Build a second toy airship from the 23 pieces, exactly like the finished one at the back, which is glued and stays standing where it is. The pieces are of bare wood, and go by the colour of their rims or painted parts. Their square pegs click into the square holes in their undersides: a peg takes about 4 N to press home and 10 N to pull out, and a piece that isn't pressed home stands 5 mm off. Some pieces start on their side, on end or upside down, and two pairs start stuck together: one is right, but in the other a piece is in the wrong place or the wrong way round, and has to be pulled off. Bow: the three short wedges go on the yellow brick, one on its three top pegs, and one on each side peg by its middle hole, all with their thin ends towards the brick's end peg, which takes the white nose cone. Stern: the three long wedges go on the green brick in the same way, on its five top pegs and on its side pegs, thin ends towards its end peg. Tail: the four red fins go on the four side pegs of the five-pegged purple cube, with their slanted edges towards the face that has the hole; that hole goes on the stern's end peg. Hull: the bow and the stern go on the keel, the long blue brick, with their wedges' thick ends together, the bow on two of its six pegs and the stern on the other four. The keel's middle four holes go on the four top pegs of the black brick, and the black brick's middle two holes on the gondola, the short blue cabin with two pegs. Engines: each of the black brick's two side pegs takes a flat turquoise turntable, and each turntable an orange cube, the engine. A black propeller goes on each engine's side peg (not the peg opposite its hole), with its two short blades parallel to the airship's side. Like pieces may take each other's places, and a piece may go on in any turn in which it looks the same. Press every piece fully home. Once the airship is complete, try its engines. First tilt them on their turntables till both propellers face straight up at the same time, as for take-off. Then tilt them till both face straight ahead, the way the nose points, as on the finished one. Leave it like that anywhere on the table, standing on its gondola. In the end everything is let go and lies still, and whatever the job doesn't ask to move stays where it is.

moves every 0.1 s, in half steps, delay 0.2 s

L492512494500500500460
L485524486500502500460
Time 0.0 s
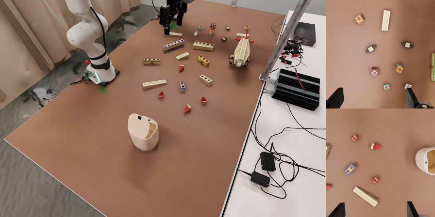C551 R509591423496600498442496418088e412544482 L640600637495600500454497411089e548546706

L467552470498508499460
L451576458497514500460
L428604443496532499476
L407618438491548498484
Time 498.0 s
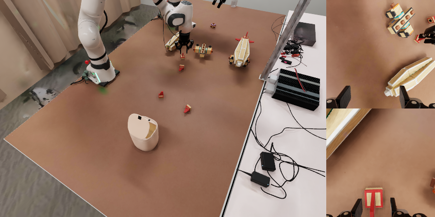C551 R535698545502600507600498504047e444561510 L598649616461587470428451452072e540544708

R455460324553524490500 L542598651522526454500
R456478335554524491500 L542600647524526455500
R462494341559524494500 L540606637524528455500
R467504348567524498500 L537612628524528458500
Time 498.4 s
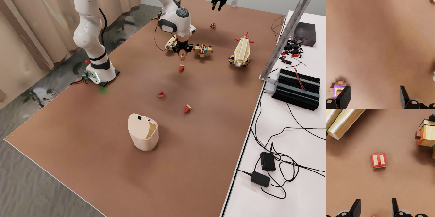C551 R530688520509593536599494490049e434552494 L606666638479597485414474456072e538543713

R483526392558518499500 L524604591516522469500
R502552434548514499500 L517598558510514480500
R519560492530506500500 L513576530507510488500
R532556531516500502500 L515558514506508492500
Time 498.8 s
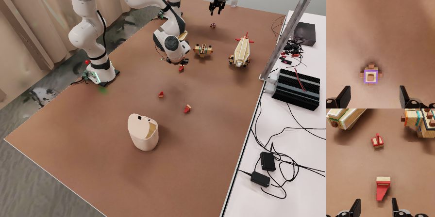C551 R522689496518577561597496476049e432552481 L611683656495600497407494464072e540543713

R538538543509498502500 L515538506505506494500
R537522538 L513522500502506494500
R533508522 L512508497499504494500
R528504509 L510500493499504494500
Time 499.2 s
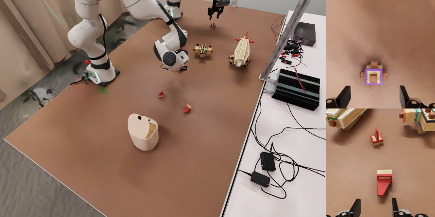C551 R522697497519571568596500473049e438557476 L611693659497600500406498466072e543545707

R523502502 L510496493498504496500
R523502500 L508494493
R522502501 L508494493
R522502501 L508494493
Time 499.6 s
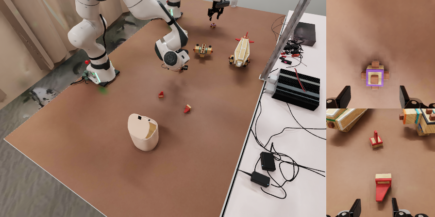C551 R523697499519571568596499474049e439558476 L611694660498600501406498466072e544545706

R519504502 L508496493
R513506502 L505496496
R509506502 L502496497
R503504500
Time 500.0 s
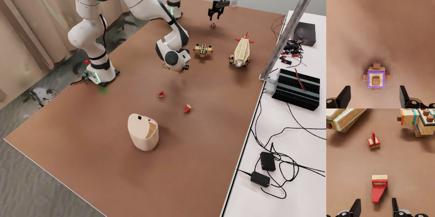C551 R525697499520571568597498474049e440558476 L612694659499600500406499467072e544545706

hold
hold
R497496498
R497496500
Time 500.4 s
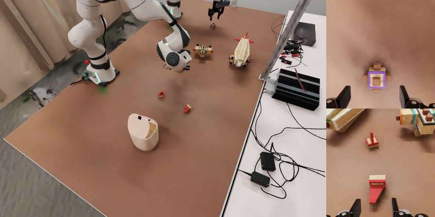C551 R526698499519570568597499474049e441559475 L612694659499600500406499467072e544545706

R497496500
R499496502
R497496500
R497496500
R497496500
R500498510
R503500520
R506502529500498500500
R508506533
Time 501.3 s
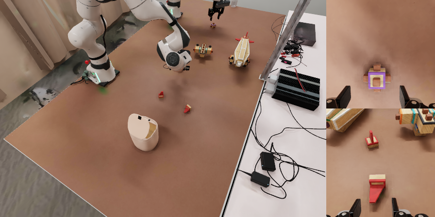C551 R526698499519570568596499474049e441559476 L612694658500600500405499468072e544545706

R510510530
R511516528
R511528528
R513538532
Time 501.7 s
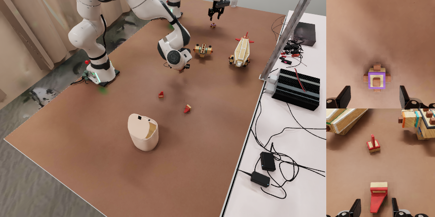C551 R527698504518570569597499475049e442559477 L612694659500600500405499468072e544545706

R513544532
R513546532
R515540526
R514534521
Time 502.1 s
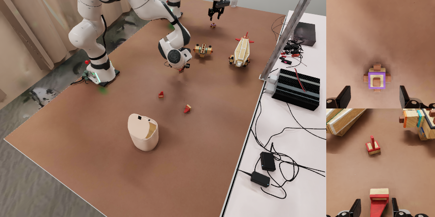C551 R527701508518571568597500474049e444561478 L613694659500600500405500468072e544545706

R513524512
R512518507
R510514503
R509512502
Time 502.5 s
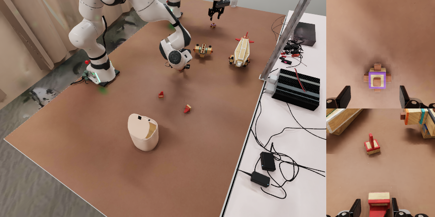C551 R528705511518571568597501474049e446563478 L613694659500600500405500467072e544545706

R508512503
R508512503
R506510502
R504508501
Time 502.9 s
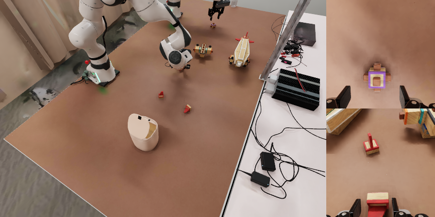C551 R529705511518571568596501474049e447563478 L612694659499600500405499467072e544545706

R504504498
hold
R501496496
R500496497
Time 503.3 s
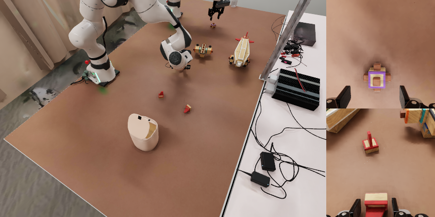C551 R529707512518571568597499475049e448564478 L612694659499600500405499467072e544545706

R497496500
R496498502
R496498502
R496498502
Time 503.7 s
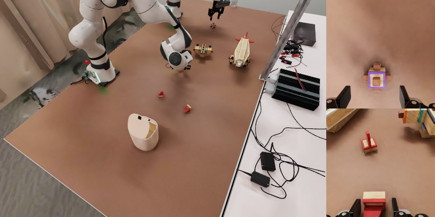C551 R530707511519571568597499474049e448565477 L612694659499600500405499467072e544545706

R497498500
R497498500
R497498500499498502460 L500510500
R497498500499498502460 L499520502
R497498500499498502460 L499542502
R497498500499498502469 L499564502
R496498502499498502469 L503578500
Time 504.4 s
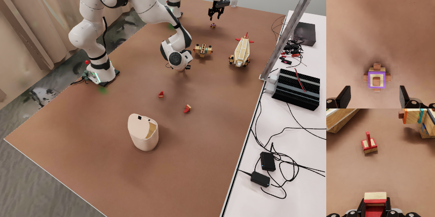C551 R530707511519570568597499474031e448565477 L612694659499600500405499467072e544545705

R496498502499498502469 L504584495
R496498502 L505582494
R496498502 L505574494
R496498502 L509562494
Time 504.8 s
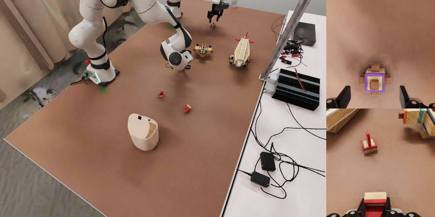C551 R530707511519570568597499474031e448565477 L611701660499600501406499467072e547547701

R497498500 L514550495
L516536495
L516528495
L515522494
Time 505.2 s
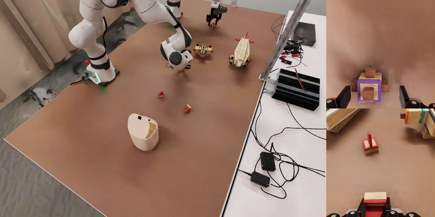C551 R530707511518571568597499476031e448565477 L610707660499600501406500467072e550550696

L515522494
L513522492
L513522492
L511522496
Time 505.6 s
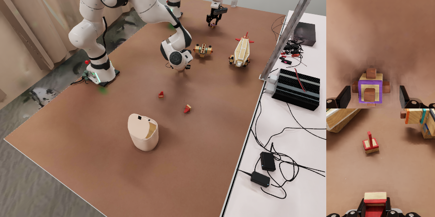C551 R529706512518571568597499476031e448564477 L611707660499600501406500467072e551550695

L510518497
L506510499
L502502497
L500496497
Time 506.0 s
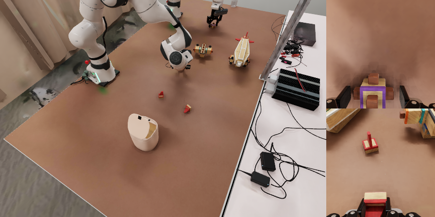C551 R530706511518571568597499475031e448564477 L612710659499600500405499467072e553552693

L498494499
L497494500
L496494502
L496494502
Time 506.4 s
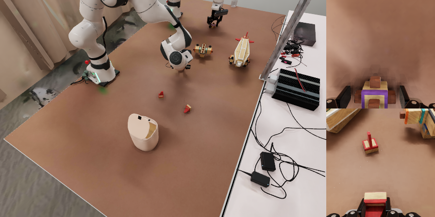C551 R530706511518571568597499475031e448564477 L613711659499600500405500467072e554552692

L496494502
L496494502
L496494502
L496494502
R498486499 L496494502500500500460
R498470499 L496496502500500500460
R499430504500502500490 L495496504500500500460
R497396510502504501490 L494498505500500500460
R496378555511516508490 L494500505502500501460
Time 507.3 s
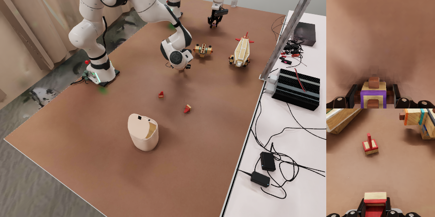C551 R530704511518571568597500475031e447563478 L613710658500600500405500467054e554552693

R495374596520528517490 L495500504502500501460
R499394642528536523490 L499484502
R505416666532542527490 L500468500
R512438677534542528490 L500432500
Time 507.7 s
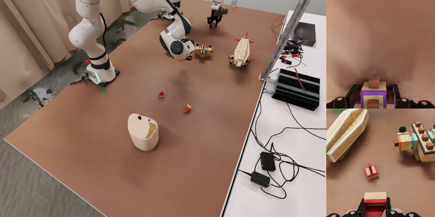C551 R532687519519567572594507467031e439556482 L612710659499600500405499467054e553551694

R522454674536542529490 L498398499501502498490
R538464669536542529490 L493360492498524493490
R552468664537540530490 L485334486494544488490
R573476642528532523490 L476342482492564484490
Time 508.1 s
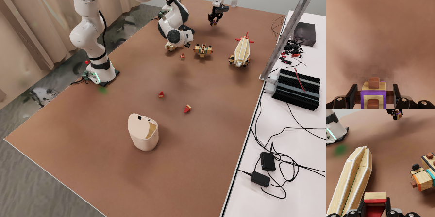C551 R532676548524556579584529454031e436553490 L613702658499600500405499470054e548548700

R590484620521524516490 L471360478492580481490
R591496586513518510490 L470388477492588477490
R586504559509514504490 L474410475496592475490
R571510536506512502490 L474424471500592470490
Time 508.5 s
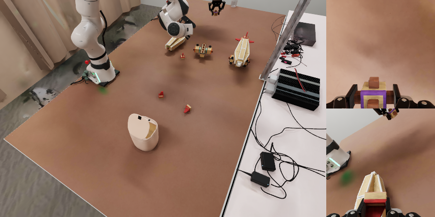C551 R537669570527550582574544449031e438555494 L611679654506600494400506502054e535542718

R558510523504510501490 L475428466501592468490
R545510514503508500490 L477430460502592467490
R534510508503508500490 L476430455504592465490
R529512504503508500490 L477432450506590462490
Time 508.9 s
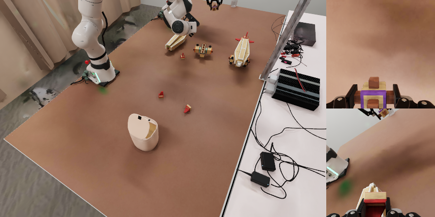C551 R543669575528548583572547448031e443558496 L606667650515598488414519548054e527542731

R526512505500508500490 L475434446506590459490
R526512505500508500490 L474438441508590459490
R526510505502508501490 L471440438510588457490
R524508505503506500490 L468444436514588455490
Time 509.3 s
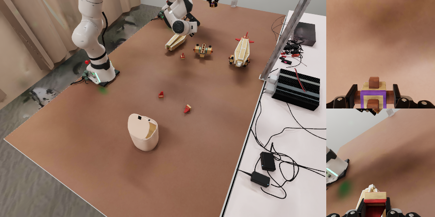C551 R544669576529548583572546448031e443559496 L601658643524595481450529582054e523543740

R518508503 L468448433515586454490
R512504501 L466452432516586452490
R506502499 L467456430519584452490
L466462429520582450490
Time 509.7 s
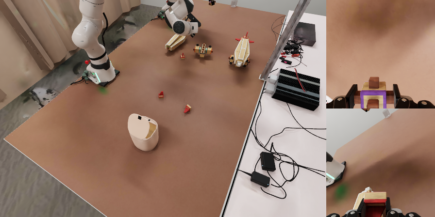C551 R547670576531548582570547446031e445560496 L596651635534591475498528596054e521545745

R498494496 L464464428524582448490
R497494498 L464470425525580446490
R495496496 L462474424528580446490
R495496496 L462482421529578444490
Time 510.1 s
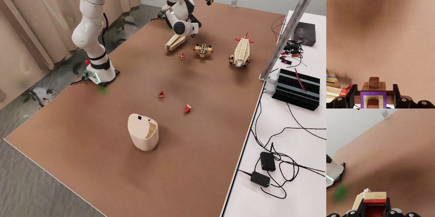C551 R548671577531547582570548446031e446561496 L589647626543584468544512589054e520545745

R495498496 L464490418532576444490
R495498496 L465500414535574444490
R494498498 L467506408538572443490
R494498498 L470512403539570442490
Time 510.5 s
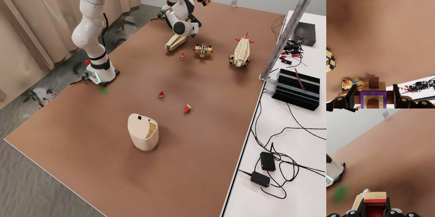C551 R548670577531547582570547446031e446561495 L582644618552576461574482565054e519544743

R494498498 L472518401541568438490
R494498498 L475524404544564438490
R494498498 L475530404545562436490
R494498498 L474536405546560435490
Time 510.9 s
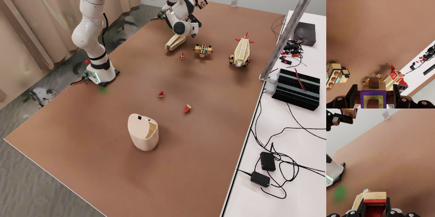C551 R548670576532547582570547446031e446561495 L575645610559567455581449529054e519543736

R494498498 L469542404546558435490
R494498498 L463556402548556436490
R496498499 L457570398549556434490
L452594397544548445490
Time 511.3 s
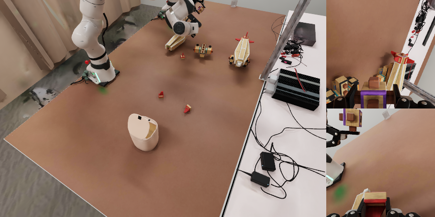C551 R548670576531547582570547446031e446561495 L571650602566557452561422491054e520541724

L448616399538540453490
L454606408524526471490
L460590417514518485490
L467560428506512495490
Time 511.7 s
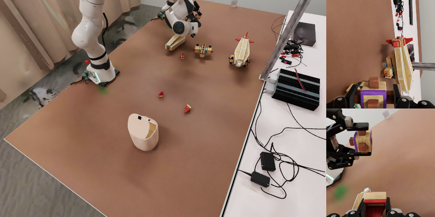C551 R547670576531548582570546446031e445560495 L566660594571548449532413462054e524542708

L474532435501508498490
L478514446498506499490
L481508456498506499490
L483508462497506500490
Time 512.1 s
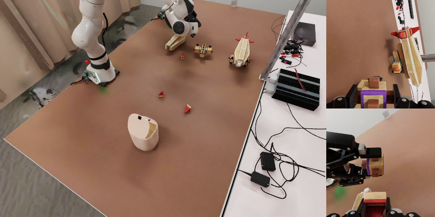C551 R547670576531548582570546446031e445560495 L563669589571548449527414457054e527545696

L484510465497506500490
L484512468
L484512468
L486512469
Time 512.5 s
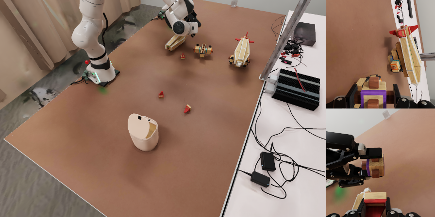C551 R547670576531548582570546446031e445560495 L562668587571547448526414457054e527545695

L490512477
L495510486
L499506494
hold
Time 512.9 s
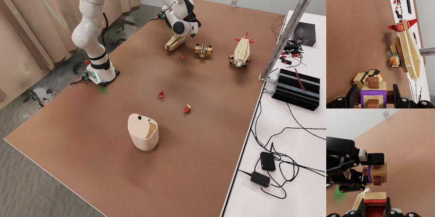C551 R547670576531547582570547446031e445560495 L560670584570547446525414456054e527546693

L500496503
L502494504
L502494504
L501494506
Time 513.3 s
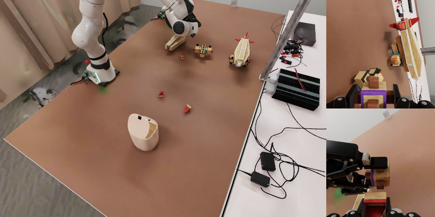C551 R547670576531547582570547446031e445560495 L560671583570547446525413457054e528547691

L501494506
L501494506
L501494506
L501494506
R506502502500500503490 L501494506
R512504504501498506490 L501494506
R514504505501498506490 L501496506
R517504508 L501500506
R516506509 L500502507
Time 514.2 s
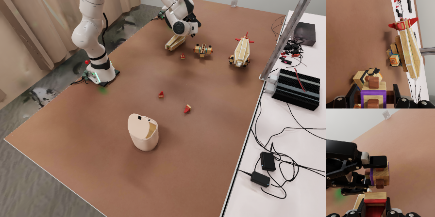C551 R547670576531547583570548447031e445560495 L560670583570547446525413457054e528547691

R514506511 L501502506
R514508511
R513508512
R513510512
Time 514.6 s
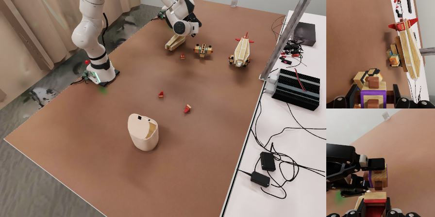C551 R548669576531546583569549447031e446560495 L560670583570547446525413457054e527547692

R510510513
R510510513
R510510513
R509510514
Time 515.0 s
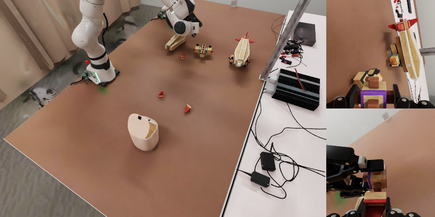C551 R549669577531546583569549447031e446561495 L560670583570547446525413457054e527547692

R510508513
R510508507
R509506502
R507504498
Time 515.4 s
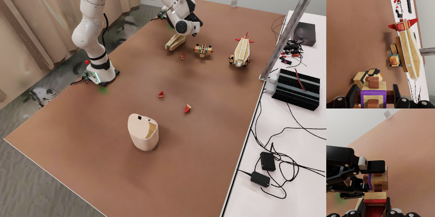C551 R549669579529547583570549448031e447562496 L560670583570547446525413457054e527547692

R504502498
hold
R501500498
R501498498
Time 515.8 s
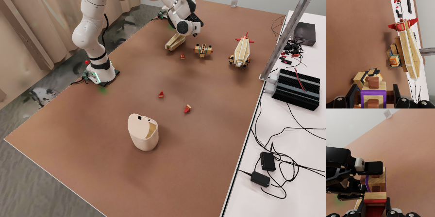C551 R550670579529547583570549448031e448563496 L560670583570547446525413457054e527547692

R503498500
R503498502
R505498504
R505496504
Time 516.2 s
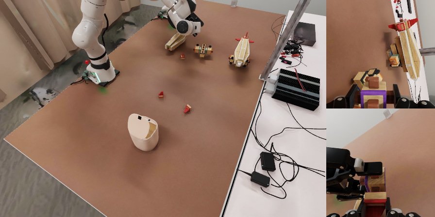C551 R551670579529547583570549448031e448563496 L561670584570547446525413457054e527547692

R505496504
R505496504
R504496505
R504496505
